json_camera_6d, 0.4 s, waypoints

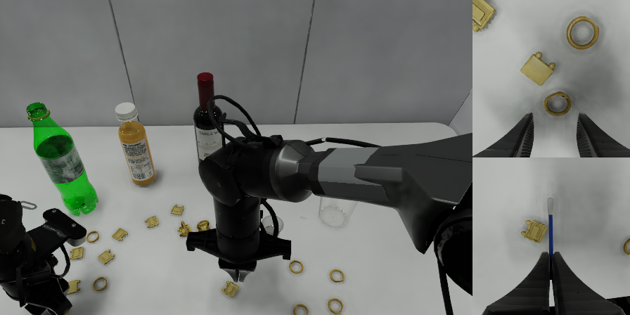R 6 174 528, 2 74 67, 99 7 -11, 1. L -287 222 529, -1 73 68, 84 37 -39, 34. Camera 561, 0 -72 -69
{"right": {"position": [0.006, 0.174, 0.528], "rotation": [0.129, -0.664, 0.737, 0.991, 0.069, -0.111], "gripper": 0.001}, "left": {"position": [-0.287, 0.222, 0.529], "rotation": [0.540, -0.572, 0.617, 0.841, 0.373, -0.391], "gripper": 0.034}}

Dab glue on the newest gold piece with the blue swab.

{"right": {"position": [0.056, 0.106, 0.578], "rotation": [0.270, -0.639, 0.720, 0.963, 0.173, -0.208], "gripper": 0.000}, "left": {"position": [-0.287, 0.222, 0.529], "rotation": [0.540, -0.572, 0.617, 0.841, 0.373, -0.391], "gripper": 0.034}}
